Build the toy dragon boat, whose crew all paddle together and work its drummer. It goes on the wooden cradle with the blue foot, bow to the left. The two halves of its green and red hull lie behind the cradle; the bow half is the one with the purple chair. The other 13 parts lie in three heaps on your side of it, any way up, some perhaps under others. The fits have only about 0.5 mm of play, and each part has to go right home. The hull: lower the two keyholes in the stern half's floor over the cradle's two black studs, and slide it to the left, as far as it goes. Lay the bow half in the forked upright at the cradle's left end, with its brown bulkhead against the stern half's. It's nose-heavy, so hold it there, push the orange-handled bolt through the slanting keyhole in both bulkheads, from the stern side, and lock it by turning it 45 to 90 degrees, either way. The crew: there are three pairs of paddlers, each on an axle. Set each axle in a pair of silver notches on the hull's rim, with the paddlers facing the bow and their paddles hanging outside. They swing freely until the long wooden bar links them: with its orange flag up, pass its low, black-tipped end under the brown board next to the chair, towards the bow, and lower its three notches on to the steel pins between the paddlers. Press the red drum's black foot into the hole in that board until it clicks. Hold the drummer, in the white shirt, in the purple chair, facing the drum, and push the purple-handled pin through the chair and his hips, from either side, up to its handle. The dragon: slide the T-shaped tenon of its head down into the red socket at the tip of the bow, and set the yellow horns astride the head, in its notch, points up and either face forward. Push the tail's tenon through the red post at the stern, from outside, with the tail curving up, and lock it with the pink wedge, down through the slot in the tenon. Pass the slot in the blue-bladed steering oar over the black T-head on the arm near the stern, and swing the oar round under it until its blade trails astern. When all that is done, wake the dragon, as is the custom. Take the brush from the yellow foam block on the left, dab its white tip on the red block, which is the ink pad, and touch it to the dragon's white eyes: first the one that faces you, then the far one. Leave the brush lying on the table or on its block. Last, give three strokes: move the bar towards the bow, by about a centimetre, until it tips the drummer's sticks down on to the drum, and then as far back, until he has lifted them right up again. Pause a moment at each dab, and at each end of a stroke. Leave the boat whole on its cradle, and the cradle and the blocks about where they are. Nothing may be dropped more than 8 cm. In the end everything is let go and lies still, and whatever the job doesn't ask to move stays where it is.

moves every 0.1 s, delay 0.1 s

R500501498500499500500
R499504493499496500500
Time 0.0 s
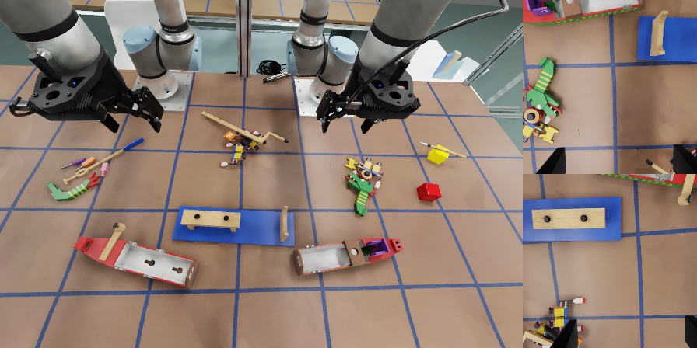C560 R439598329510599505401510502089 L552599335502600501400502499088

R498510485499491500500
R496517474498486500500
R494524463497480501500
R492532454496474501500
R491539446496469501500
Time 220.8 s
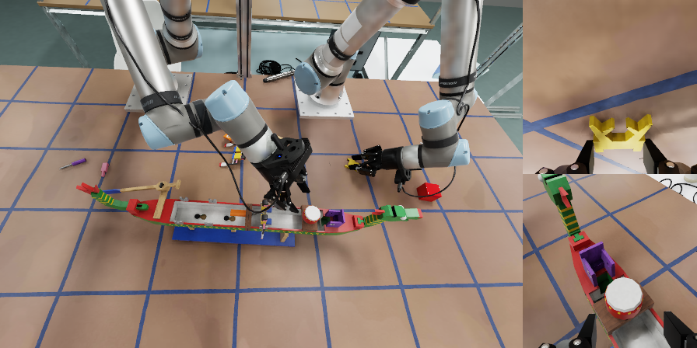C560 R534631303559573465448502415060 L596675365437570533454500411043

L500501501500500500460
L500501501500500500460
L500501501500500500460
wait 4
L499498501
L499496501
L499490501
L500484501
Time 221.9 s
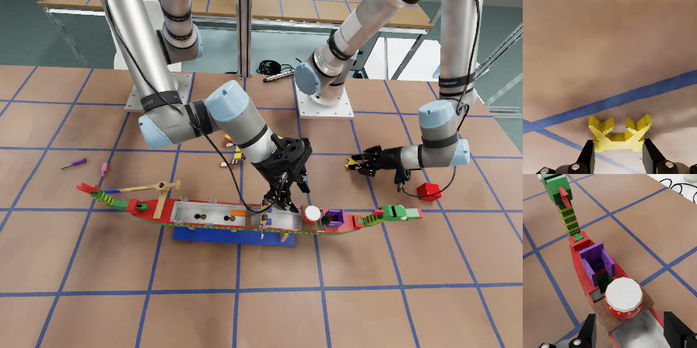C560 R534631303559573465448502415060 L596675365437570533454500411043

L500480500
L501480499
L501484499
L501489500
L501493500
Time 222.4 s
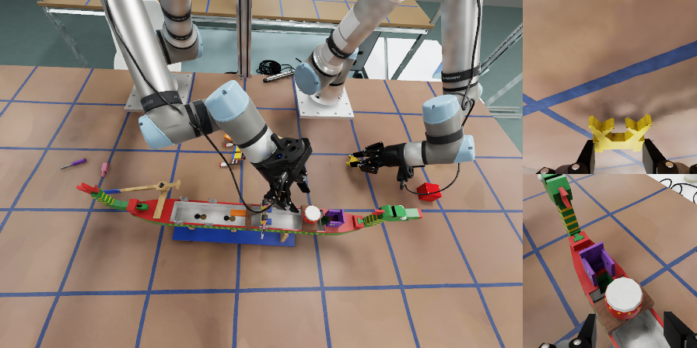C560 R534631303559573465448502415060 L596670366437570533454501411043

L501496500
L501498500
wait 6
L500499499499501500490
L501498496497502501490
L502495492495505502490
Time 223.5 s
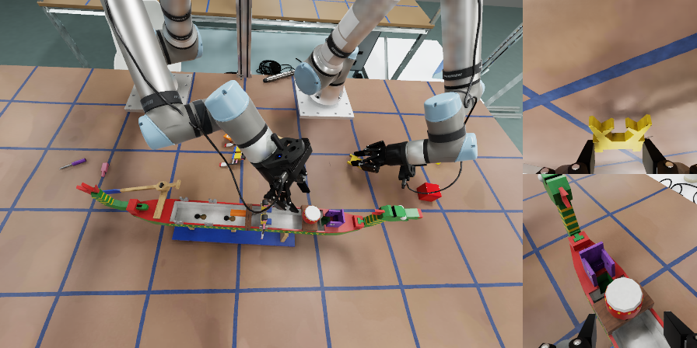C560 R534631303559573465448502415060 L596669366437571533454500411043

L503491486491508504490
L504486480488511506490
L504482474484514507490
L505477469481517509490
L505473465477520510490
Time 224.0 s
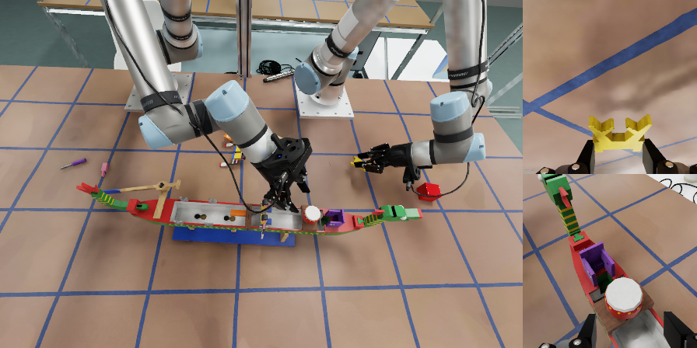C560 R534631303559573465448502415060 L598665360437571531445487417043

L505469461475523511490
L505466458472525512490
L505462456470527512490
L504458454468528513490
L503455453466530513490
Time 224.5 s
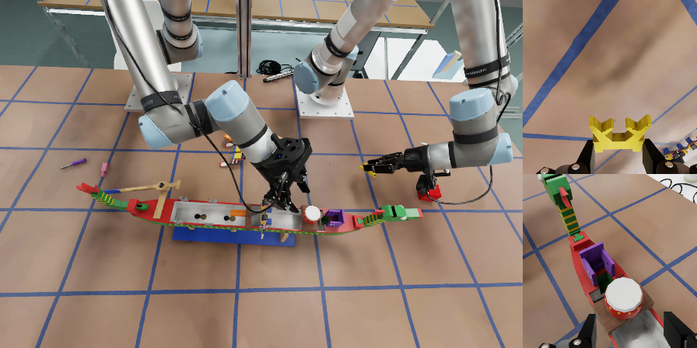C560 R534631303559573465448502415060 L600655348436572526430460441043

L501452453465531513490
L499450453464532513490
L498448454464532512490
L496447455464532512490
L495446457464531511490
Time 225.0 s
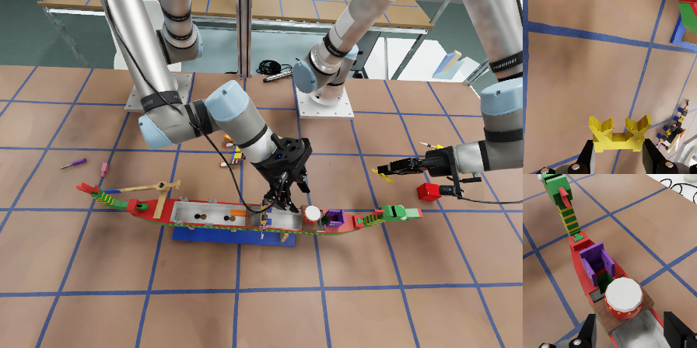C560 R534631303559573465448502415060 L601641335434572522425437480043

L493446459465531510490
L492447462466530510490
L491449465467529509490
L490452468469527508490
L490455472471525507490
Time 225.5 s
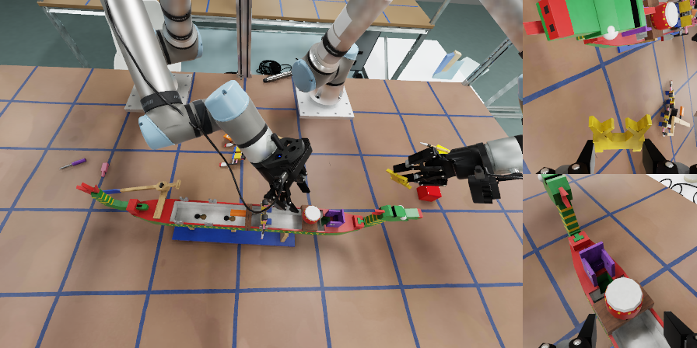C560 R534631303559573465448502415060 L599624322432572516435431532043

L490459475474522507490
L491464479477519506490
L492469482481516505490
L493476486485513504490
L494483490489510503490
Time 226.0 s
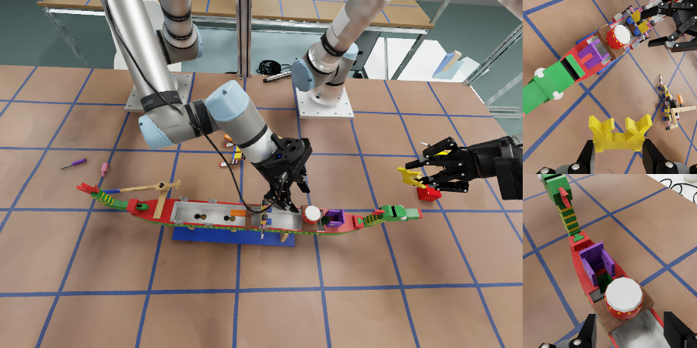C560 R534631303559573465448502415060 L597613316431571513447439559043

L496489493493506502490
L497494496496504501490
L498498498
L498500499
hold
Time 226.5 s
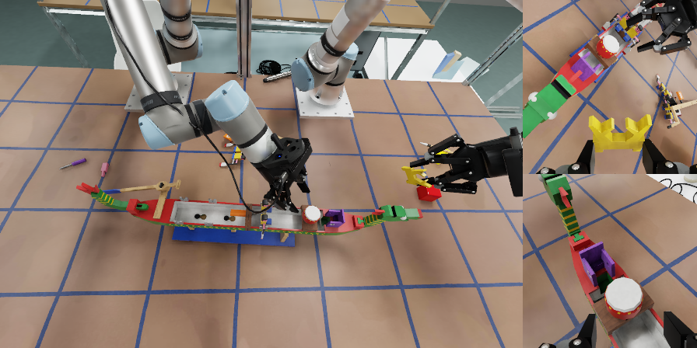C560 R534631303559573465448502415060 L596609314431571512452443567043

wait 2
L499502498499501500490
L498503494495504501490
L497505488489509502490
L495507481481515504490
L493510475474521505490
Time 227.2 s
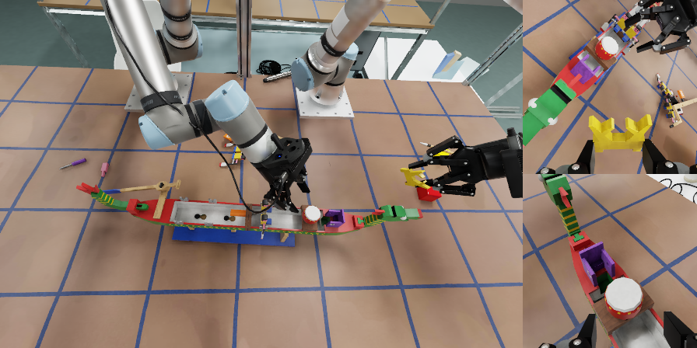C560 R534631303559573465448502415060 L595610312430571511457446572043

L491512470469525506490
L489513467465528506490
L488514465463529506490
L487514466464529506490
L488513468466527505490
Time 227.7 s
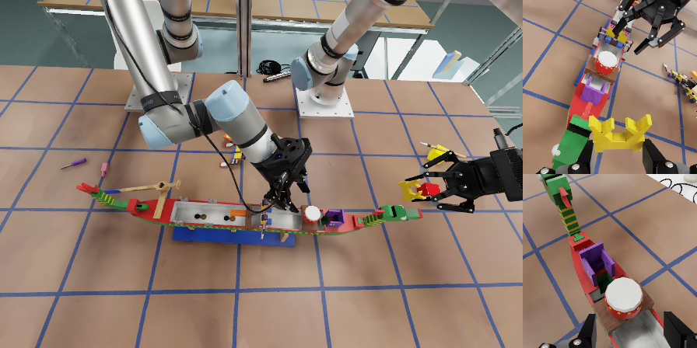C560 R534631303559573465448502415060 L592614303428569507483473595043

L490511473471523504490
L492508480478517503490
L495505487485511502490
L497503492491507501490
L499501496495503500490
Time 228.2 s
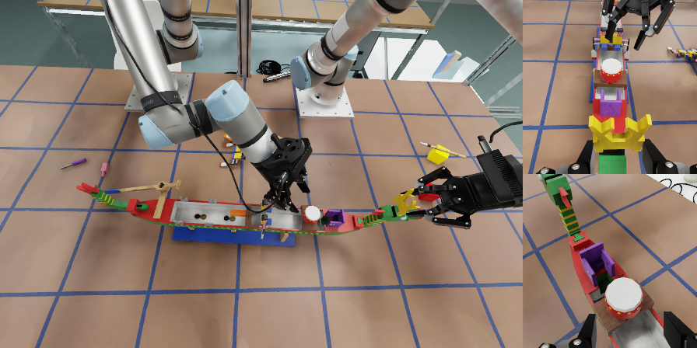C560 R534631303559573465448502415060 L589617297427568504502496600043

L500500498
hold
hold
hold
hold
